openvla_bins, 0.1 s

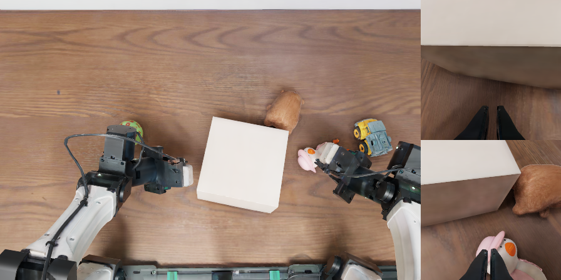R 248 53 801, -59 -30 75, 52 -85 7, 4. L -65 57 830, 71 -9 69, 4 100 8, 8. Camera 879, 1 -33 -94

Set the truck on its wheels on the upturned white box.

136 124 128 119 134 138 118 124 128 127 120 122 119 117
